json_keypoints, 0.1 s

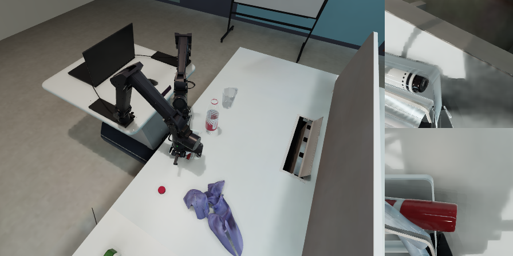R 366 -326 16, 1 -1 -100, 31 -95 1, 3. L 304 -188 15, 29 -32 -90, -28 87 -40, 5. Camera 627 -660 792, -30 52 -80, 86 51 0
{"right": {"points": [365.6, -325.0, 136.0, 362.8, -315.2, 15.9, 370.0, -337.1, 16.2]}, "left": {"points": [268.8, -149.6, 123.6, 300.1, -177.1, 10.4, 307.0, -198.7, 20.3]}}

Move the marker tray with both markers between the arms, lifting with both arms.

{"right": {"points": [365.6, -325.3, 141.3, 363.9, -317.6, 21.1, 370.1, -336.7, 21.5]}, "left": {"points": [268.5, -149.1, 129.4, 300.3, -177.5, 16.7, 306.4, -196.6, 25.3]}}
